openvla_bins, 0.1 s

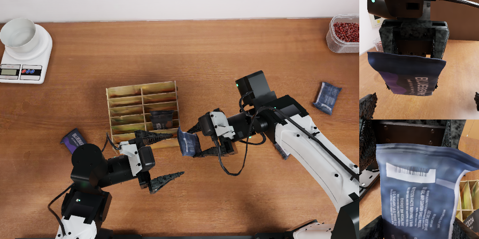R 31 57 712, -90 35 25, -28 -92 28, 50. L -14 78 687, 96 -24 15, 28 90 -33, 83. Camera 901, -2 -37 -93

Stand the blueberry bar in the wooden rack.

128 128 128 128 128 128 128 129 127 128 128 128 128 242
